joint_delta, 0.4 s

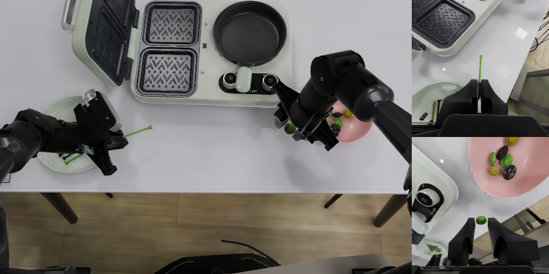R joints 21 99 -68 9 61 66, 297 -140 86, -4 16 -99, -75 -66 -8, 24. L joints 4 92 -40 -53 43 107, 286 208 68, 23 -49 -84, -89 -46 3, 2. Camera 2 -4 857, 34 4 -94, 0 -100 -4

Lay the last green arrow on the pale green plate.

R429499486452510452489 L636570422554598534498
